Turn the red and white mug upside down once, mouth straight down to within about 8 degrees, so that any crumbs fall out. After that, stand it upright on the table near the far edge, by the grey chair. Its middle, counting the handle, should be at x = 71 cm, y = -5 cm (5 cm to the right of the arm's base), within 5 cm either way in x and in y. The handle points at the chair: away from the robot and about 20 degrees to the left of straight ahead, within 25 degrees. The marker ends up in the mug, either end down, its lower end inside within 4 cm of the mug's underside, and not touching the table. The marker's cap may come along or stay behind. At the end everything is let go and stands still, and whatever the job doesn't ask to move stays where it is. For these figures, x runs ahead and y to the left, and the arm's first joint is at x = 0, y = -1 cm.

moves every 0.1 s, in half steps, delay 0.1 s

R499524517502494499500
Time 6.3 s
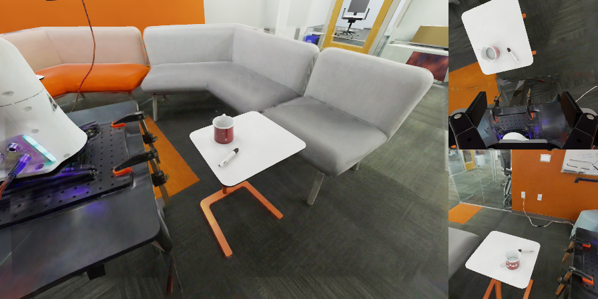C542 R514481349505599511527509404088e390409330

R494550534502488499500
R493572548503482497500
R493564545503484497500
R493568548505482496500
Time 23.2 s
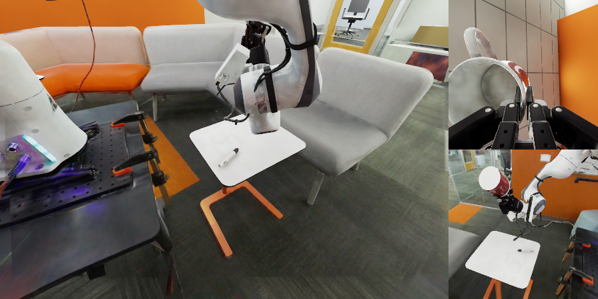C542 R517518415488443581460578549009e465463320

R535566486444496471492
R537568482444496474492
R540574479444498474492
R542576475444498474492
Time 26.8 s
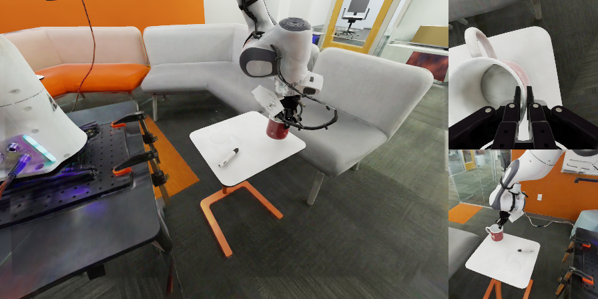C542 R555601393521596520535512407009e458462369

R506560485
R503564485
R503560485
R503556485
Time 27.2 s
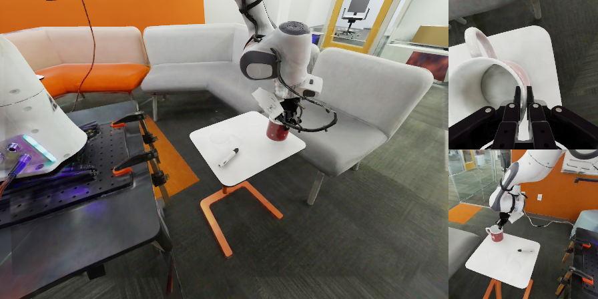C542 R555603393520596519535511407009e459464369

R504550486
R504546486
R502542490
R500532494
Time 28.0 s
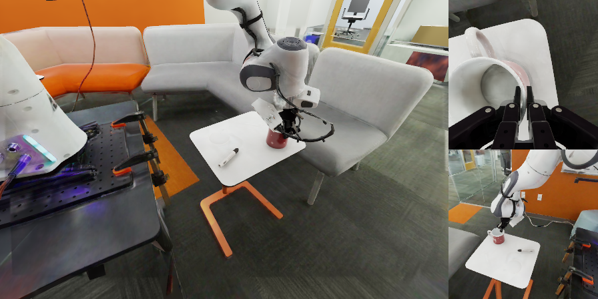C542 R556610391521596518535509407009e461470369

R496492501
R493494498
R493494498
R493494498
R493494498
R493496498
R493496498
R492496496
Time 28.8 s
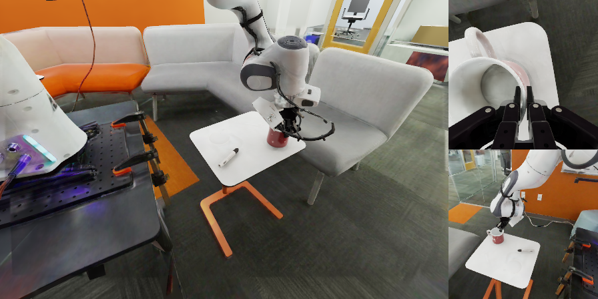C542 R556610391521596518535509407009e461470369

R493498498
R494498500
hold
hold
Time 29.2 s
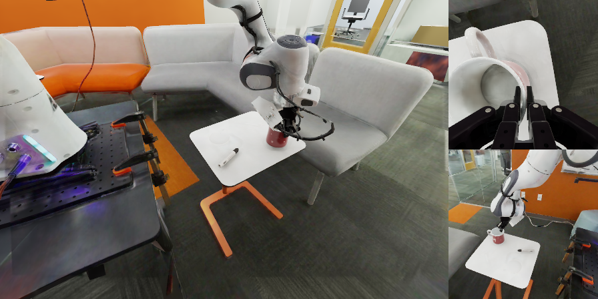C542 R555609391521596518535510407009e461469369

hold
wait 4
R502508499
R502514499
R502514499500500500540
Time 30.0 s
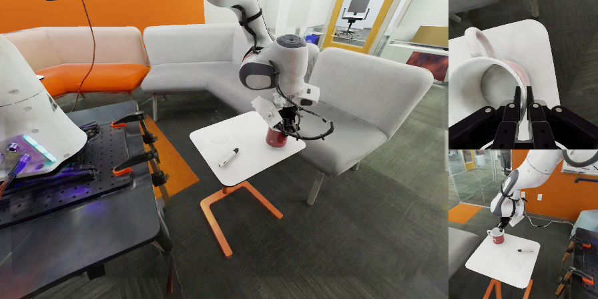C542 R555609391521596518535510407009e461469369

R502512499500500500540
R503512497500500500540
R503512497500500500529
R503512497500500500520
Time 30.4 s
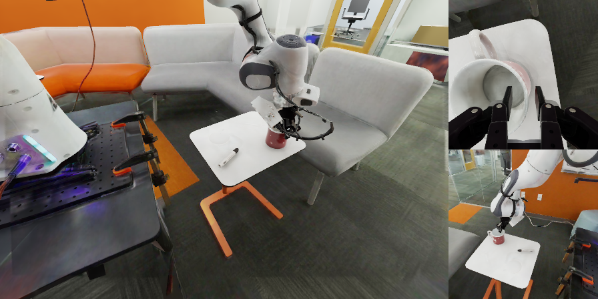C542 R555609391521596518535510407036e461469369

R503512497500500500510
R503512497
R503512497
R503512497
R503512500
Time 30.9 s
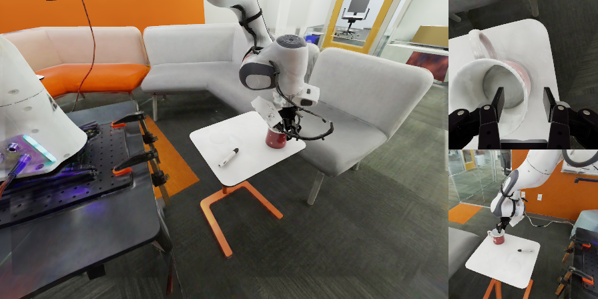C542 R555610391521596518535510407051e461469369

R504510502
R505506503
R505502503
R500458497
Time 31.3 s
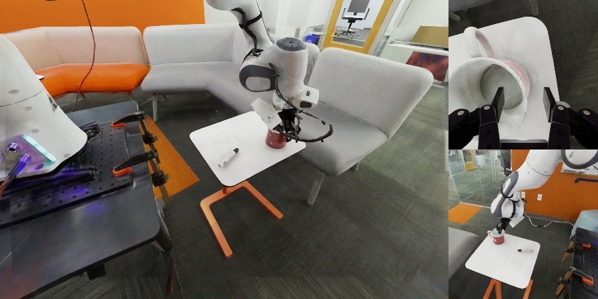C542 R555611391521596518535509407051e461469369

R494414492
R461414485492490509500
R421424481483482520500
R418448483483482520500
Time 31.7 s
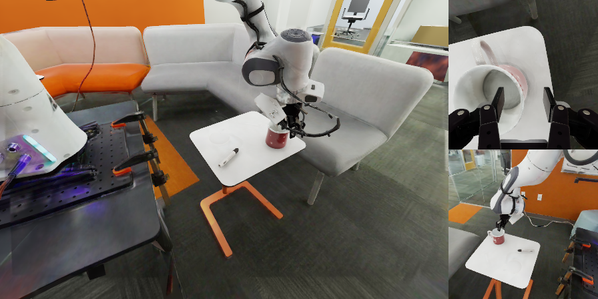C542 R555604390518597517539509408051e459466370

R401472479478482524500
R390490475475480526500
R407496474477484522500
R404498473475482523500
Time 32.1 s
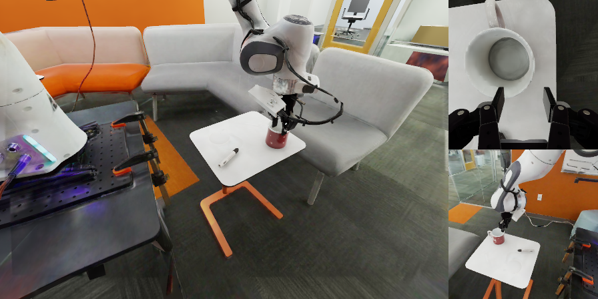C542 R544603388506600508548504412051e455460374

R400498472474480525500
R417492476478484521500
R413494474478482521500
R404496473475480523500
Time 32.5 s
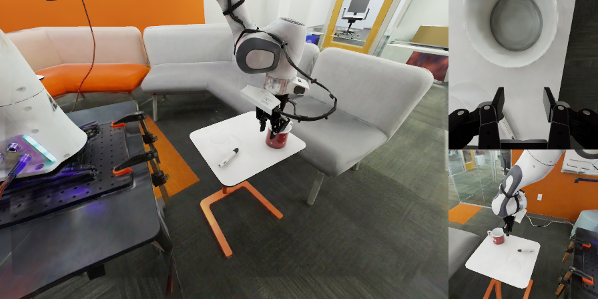C542 R533605386495600497557501418051e452460378

R420494476480484520500
R414498476476482521500
R410502474474478522500
R425500477477482519500e480488517
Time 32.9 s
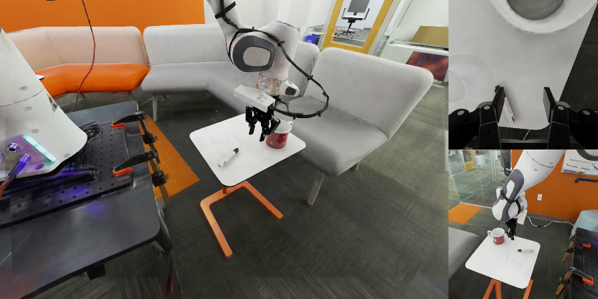C542 R522607383484598486566500425051e449460382

R427506475476482518500e481496518
R431510474477484517500
R433512476479484518500
R448508481483488511500
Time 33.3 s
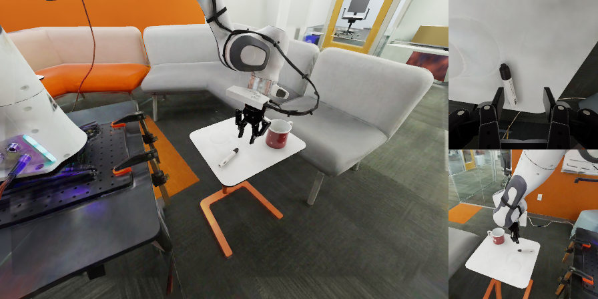C542 R513609380477594474573500431051e447460384

R456510485485490510500
R461508485486492509500
R466506484486492509500
R471506488487492506500
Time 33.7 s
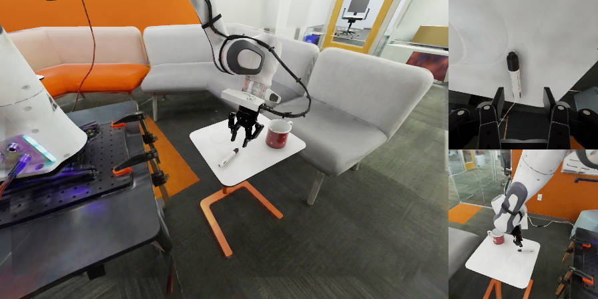C542 R507611379473591469576500435051e447462386

R475504489487492506500
R479504491488494505500
R482504491488494505500
R484504490488494505500
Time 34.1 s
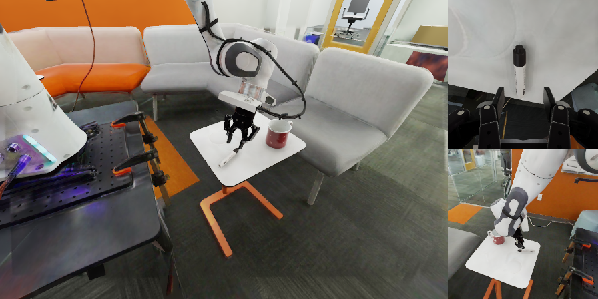C542 R504613378471589465579501438051e446464388

R487500490490496503500
R492498494491498502500
R496496495494500500500
R499492496
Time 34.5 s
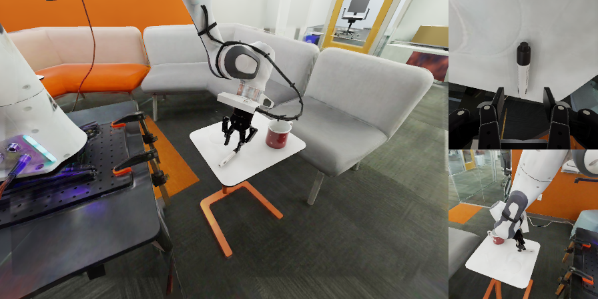C542 R502614378470587462580501440051e446465389

R499492496
R499492496
R497492497
R496494498
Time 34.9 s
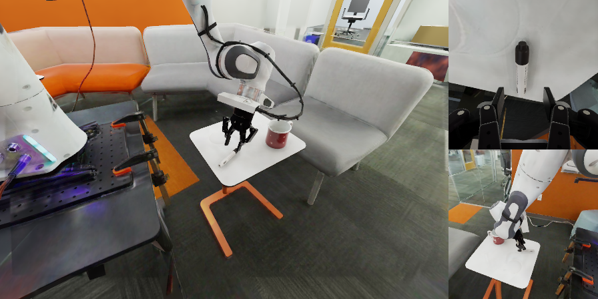C542 R502614377470587461580500440051e446465389

R497494500
R497496500
R499496498
R499498498
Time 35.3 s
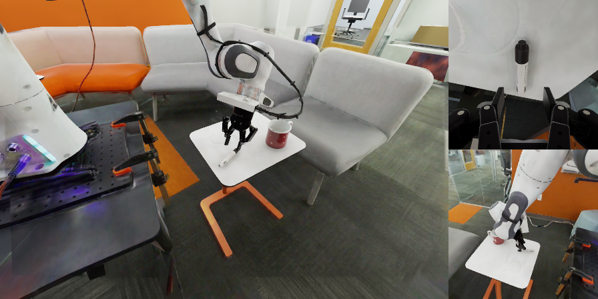C542 R502614377471587460580499440051e445465389

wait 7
R496528501500498500500
R496558501
R497562503
R503570503
R510570505
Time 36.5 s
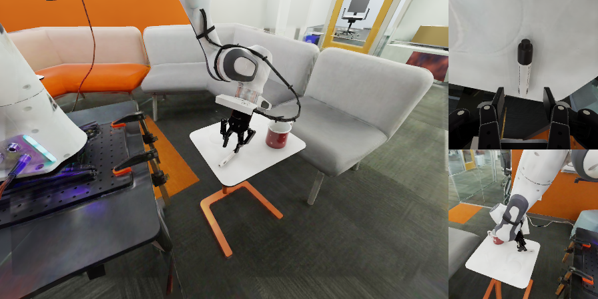C542 R500617376470586459580500440051e446468390

R515556508
R516544510
R517534511
R516528513
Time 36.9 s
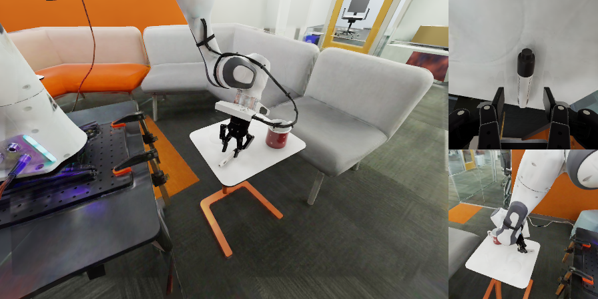C542 R500622376470586458581499441051e447471390

R511522509
R505516506
R503510503503500500460
R500504503501498502460
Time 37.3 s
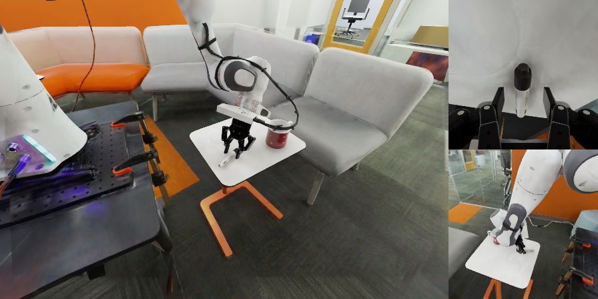C542 R502624377471587459580499441049e448473390

R498500501501498502460
R497496500501498502464
R497496500500498500474
R497496497500498500483
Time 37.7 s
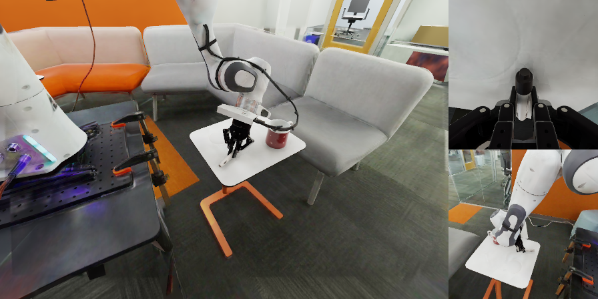C542 R502625378471587460580499441018e448474390

R497496497500498500483
R497496497500498500483
R497496497
R497496497
R497496497
R497496497
R497466497
R497436497
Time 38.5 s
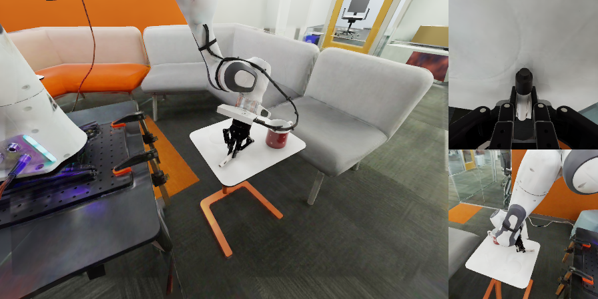C542 R502625377471587460581499441017e448473390

R515416511515494496490
R533402527529488491490
R548402538541484486490
R552406543547484487490
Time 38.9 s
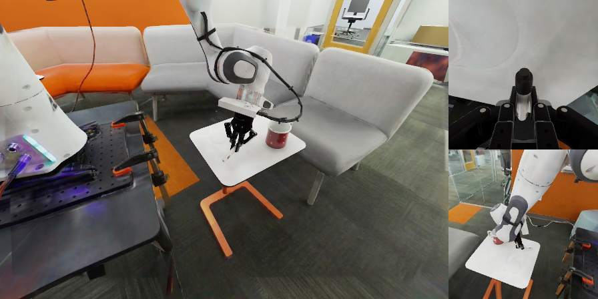C542 R507615381478592467584500446017e447464387

R553414547549482487490
R557420552552482487490
R559426555554480486490
R562428555552480485490
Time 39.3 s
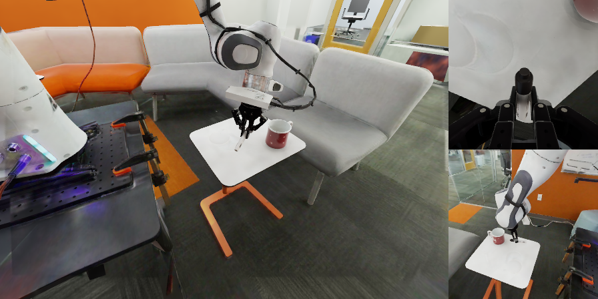C542 R517604388488599489590506456017e448453378

R565428555552480485490
R566430557551480486490
R569430557551480486490
R572432557551480483490
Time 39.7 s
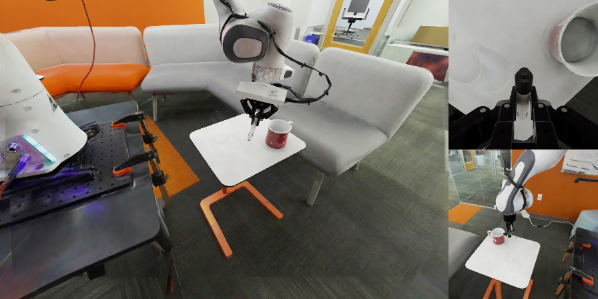C542 R526596394496599510594508466017e451448366

R577436558551480483490
R582440557550480484490e538512402
R566456544537484487490
R565464542535486489490
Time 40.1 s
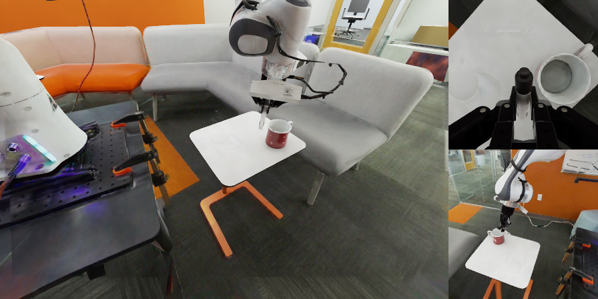C542 R536586402502593536597506479017e455446353

R560476541532488491490
R559482545532488491490
R554488539526490494490
R548496532526490497490
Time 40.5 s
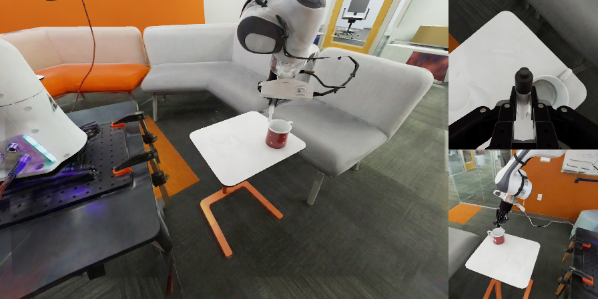C542 R542582406505588547599502485017e458448345

R544502528524492498490
R542504525524492498490
R541506520521494498490
R538504520521494498490
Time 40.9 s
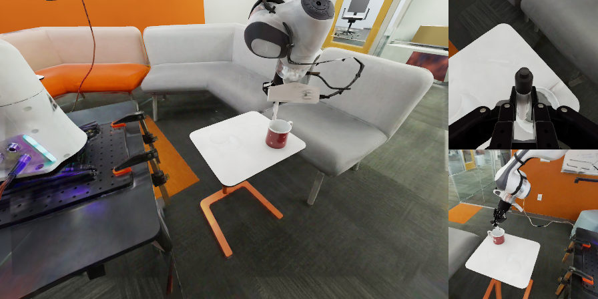C542 R546582408505584553599501489017e461451342

R537502519520494499490
R537502519520494499490
R533500517517496499490
R527500514516498500490
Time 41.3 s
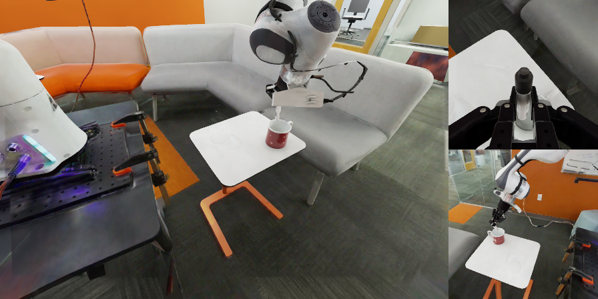C542 R549582409505581558600500491017e463455339

R520500512511498501490
R516498510510498502490
R516496510507500502490
R513496510507500502490
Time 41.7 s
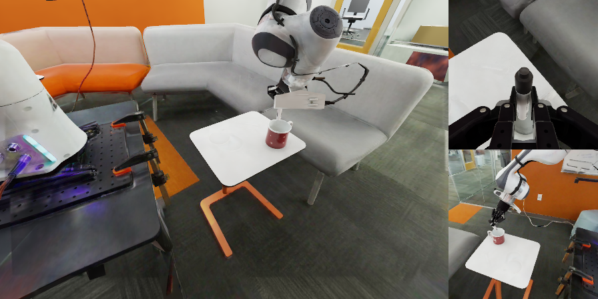C542 R550583410505579561600499492017e464457338

R514498507507500502490
R508500504
R506502500
hold
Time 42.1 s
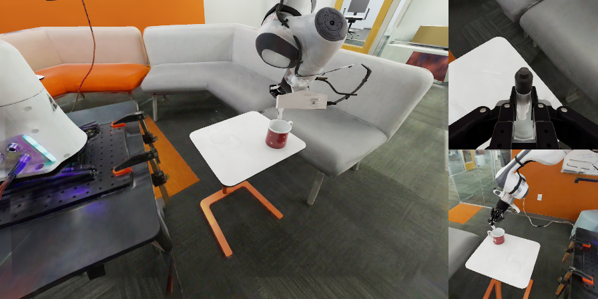C542 R551582411505578563600500492017e464458337

hold
hold
R497498503
hold
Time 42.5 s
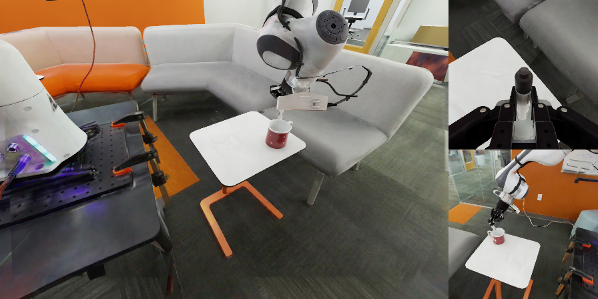C542 R552583411505577563600500492017e465459337

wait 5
R497528487
R495556475
R497558474
R500572469
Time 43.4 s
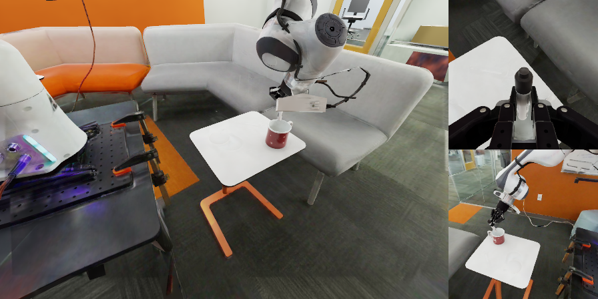C542 R550586410504577563600501493017e465461337

R505572469
R509568474
R512562477
R513554481
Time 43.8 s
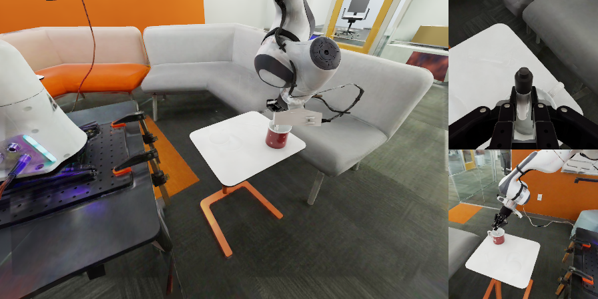C542 R549594406503577563600502493017e467465335

R514546483
R515534487
R514528488
R512526490
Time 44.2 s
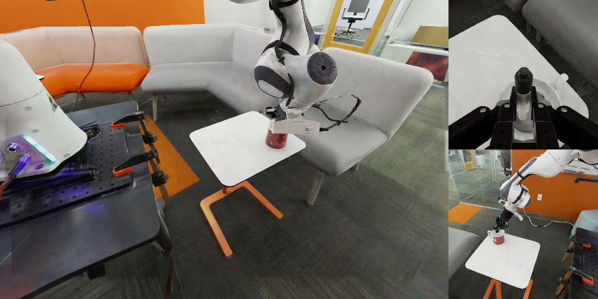C542 R549600404503577564600502493017e468470334

R511526488
R511528488
R510530487
R510530487
